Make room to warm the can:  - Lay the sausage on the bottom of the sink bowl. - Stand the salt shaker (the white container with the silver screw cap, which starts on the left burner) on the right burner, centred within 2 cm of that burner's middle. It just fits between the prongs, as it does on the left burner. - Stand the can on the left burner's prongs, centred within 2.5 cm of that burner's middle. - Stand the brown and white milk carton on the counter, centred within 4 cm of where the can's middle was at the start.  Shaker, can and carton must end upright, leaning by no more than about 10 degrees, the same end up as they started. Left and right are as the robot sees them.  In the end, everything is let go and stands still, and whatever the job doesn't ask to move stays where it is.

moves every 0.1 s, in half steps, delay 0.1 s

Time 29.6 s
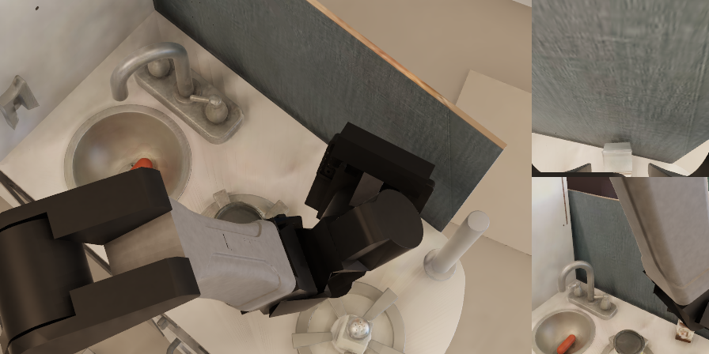C570 R537736334539552576588502453061

R505494523503492495500
R504496514502494498500
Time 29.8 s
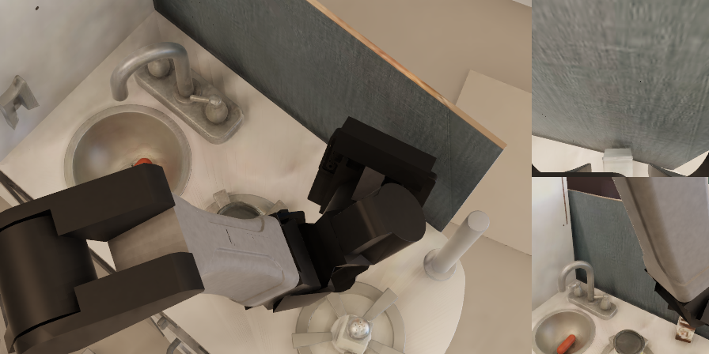C570 R537735336538551577589501455061

R501498506
hold
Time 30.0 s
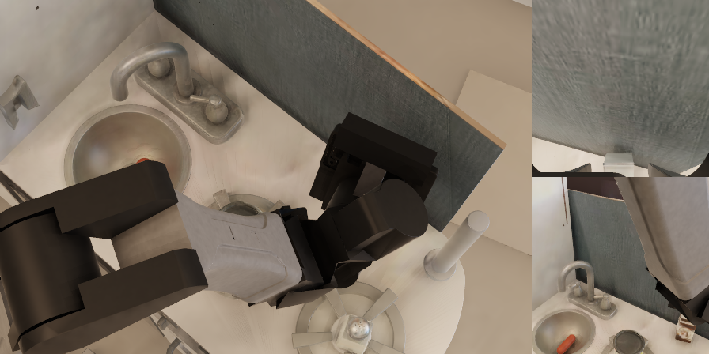C570 R538735337538550578590501456061

hold
hold
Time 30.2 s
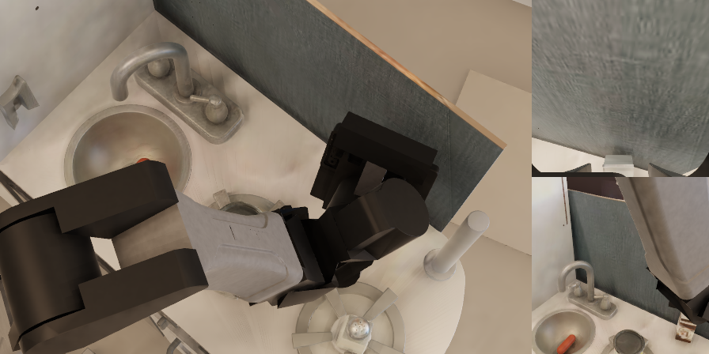C570 R538735337538550578590500456061

R496518501
R494532501
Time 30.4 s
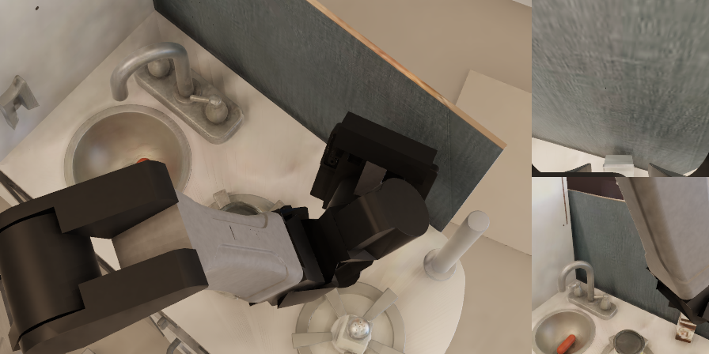C570 R538735337538550578590500457061

R499556506
R499572510499498504500
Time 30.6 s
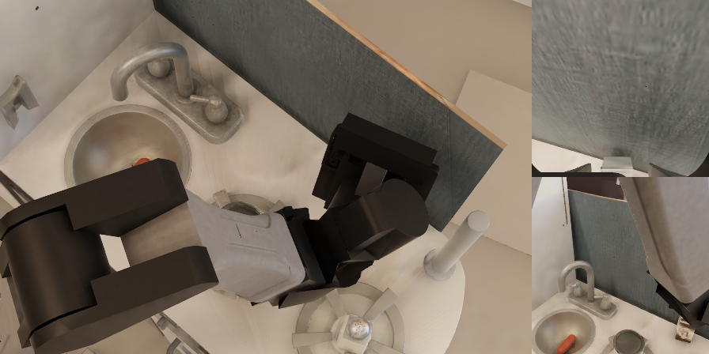C570 R539738338538548579590499457061

R497580510497498507500
R499574510
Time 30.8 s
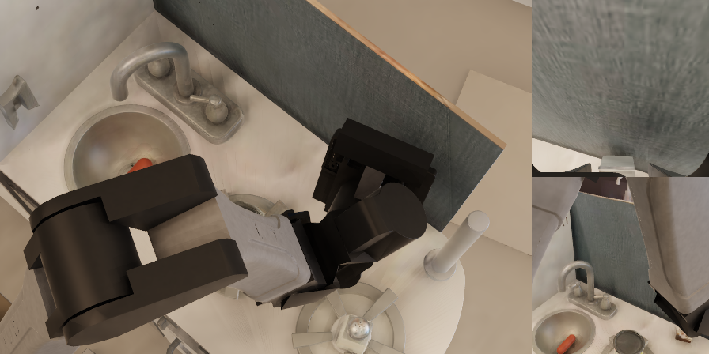C570 R538746338536551579591501458061

R505546509
R507528507
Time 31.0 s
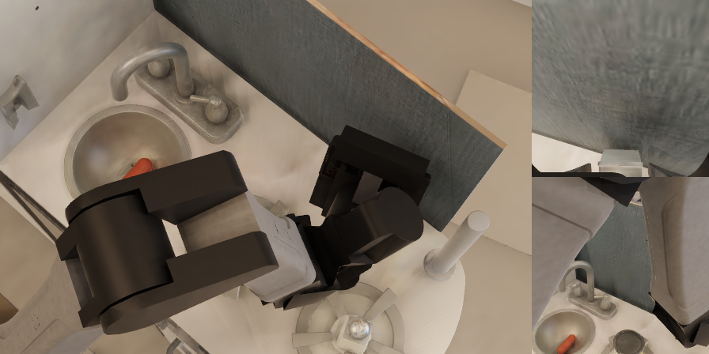C570 R538751339535551579591501459061

R507510503
R506502501
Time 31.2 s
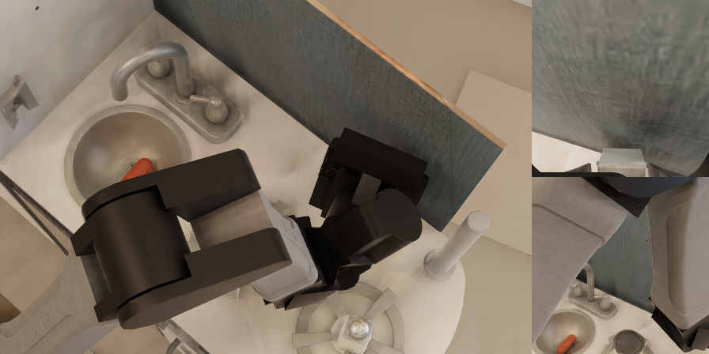C570 R538753340535551579591501459061

R506498499
R504500497
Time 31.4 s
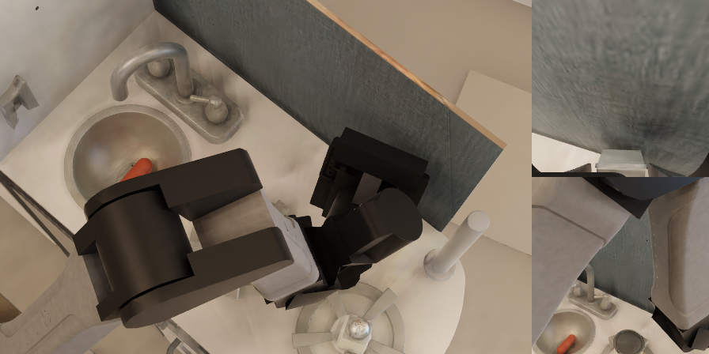C570 R538752340535551579591501459061

R504500497
R504500497
hold
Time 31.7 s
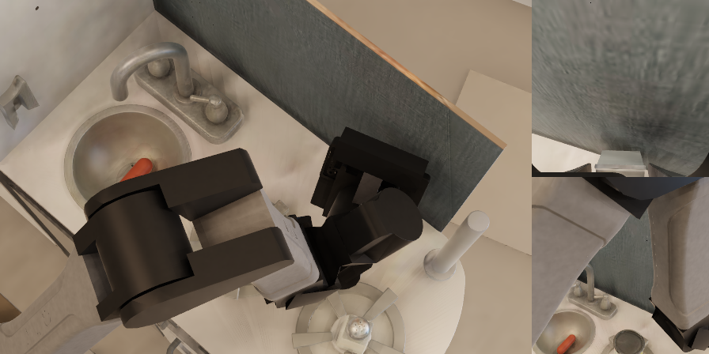C570 R538752340535550579591501459061

hold
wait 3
R502502498500500500466
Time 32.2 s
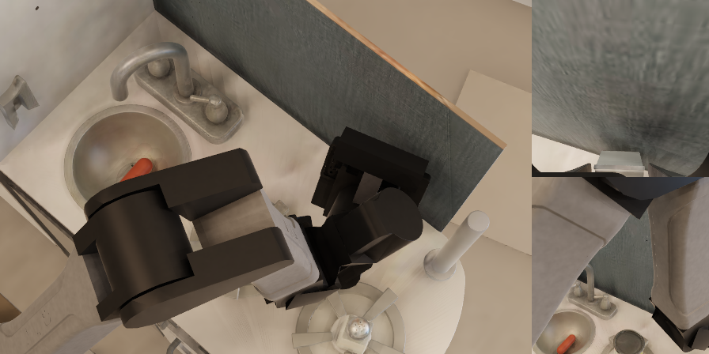C570 R539752340536550579591500459061

R500502498500500500466
R500502498500500500481
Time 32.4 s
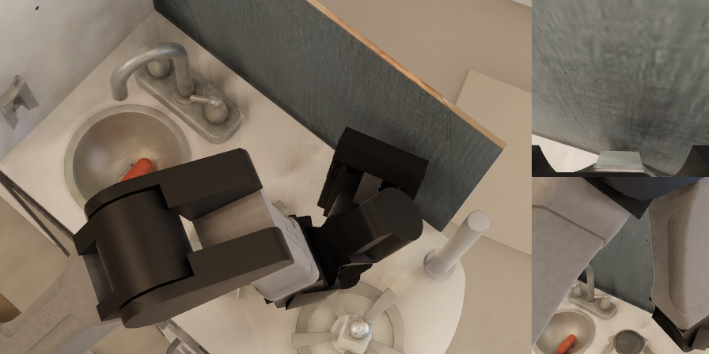C570 R539752340536550579591500459035

R500502498500500500494
R500502498500500500494
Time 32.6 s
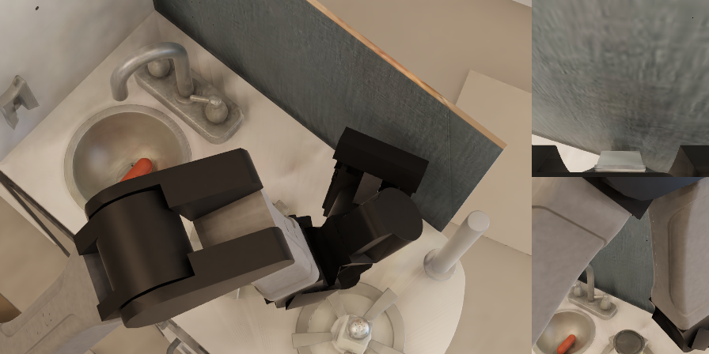C570 R539752340536550579591500459035

R500502498500500500493
R497492494
R494484489
R495472479499502504504
R494460471499504506500
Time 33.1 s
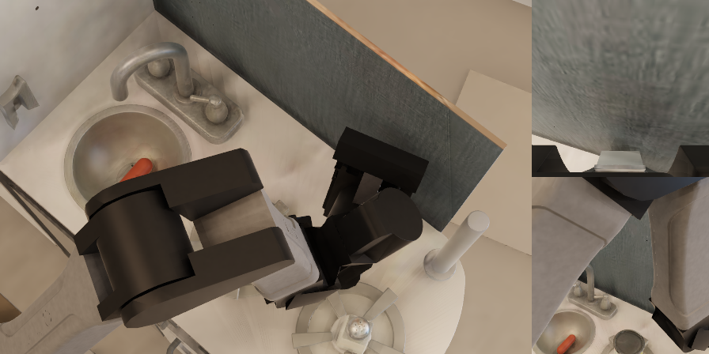C570 R538752340535551579591501459035

R468442487500500500490
R442428502503498493490
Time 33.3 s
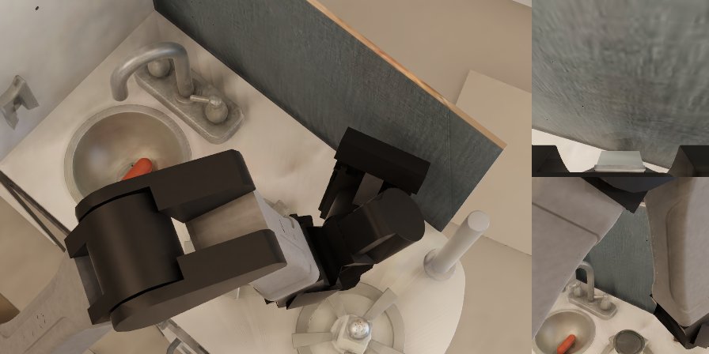C570 R537750338534553578591503458035

R410438535503496493504
R392456566
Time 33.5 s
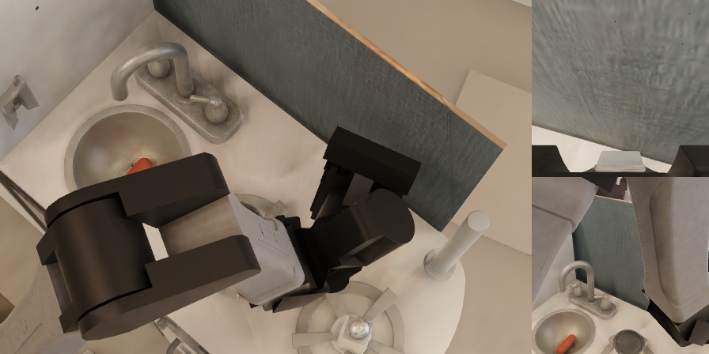C570 R532745339535551578591501458034

R379496584499500504500
R376526579496506511500
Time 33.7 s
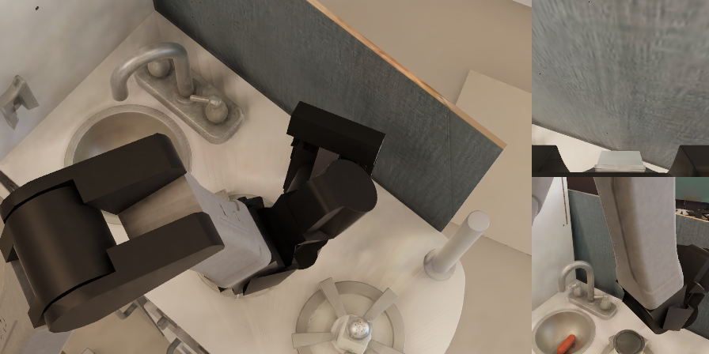C570 R521743348532550580593499463034

R398534561495510509500
R416536549495514509500
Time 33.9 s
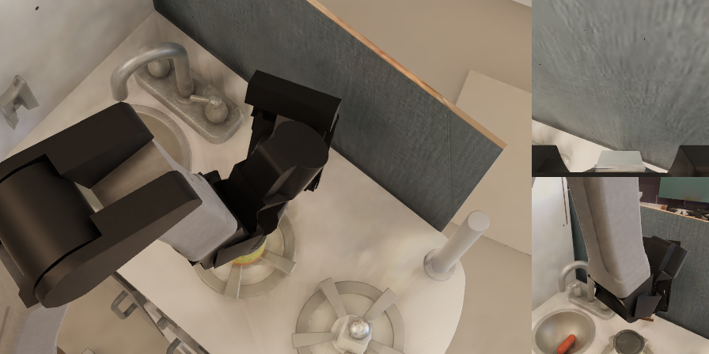C570 R512744357531550581594499465034

R447548522493514509500
R466554505493514509500
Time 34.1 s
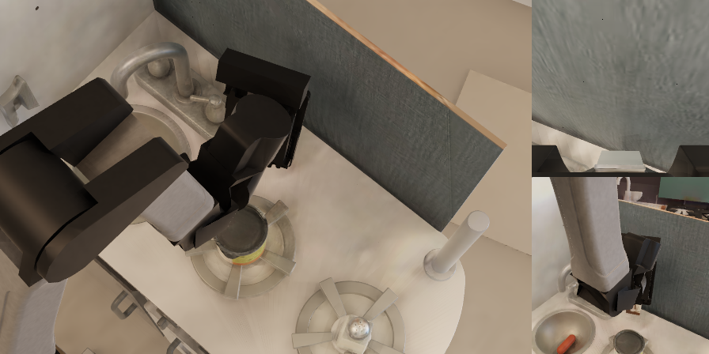C570 R507747362531550581593500464034

R494540499497512505500
R507524505500508500500
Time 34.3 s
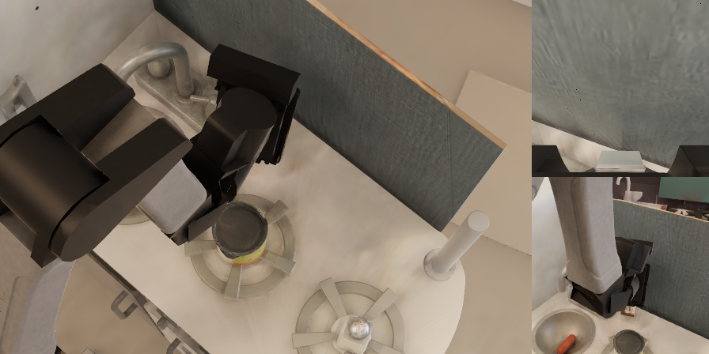C570 R506751362533551579592501461034

R507508507
R503498510
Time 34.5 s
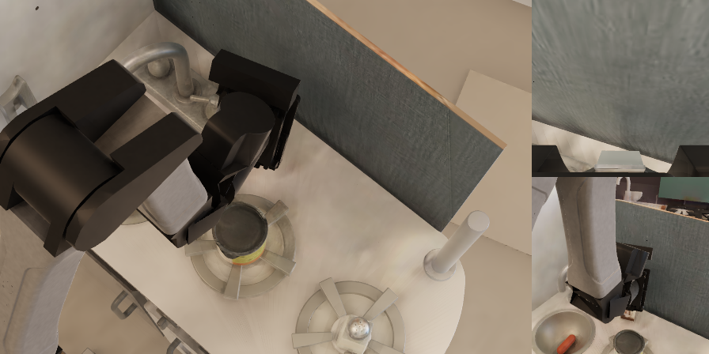C570 R507752362534551579592500460034

R501496506
R499496506
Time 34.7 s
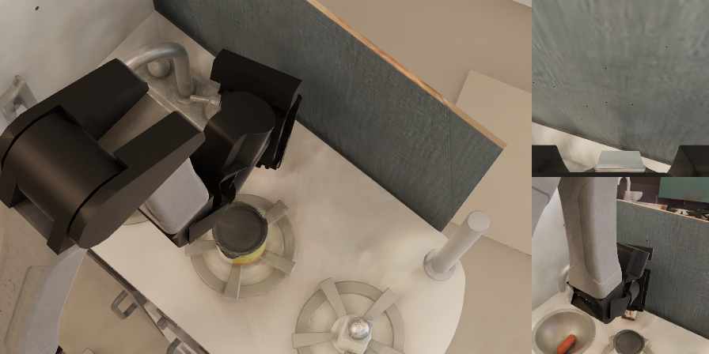C570 R507752362535551579591500459034

R499496506
R499496506
R499496506
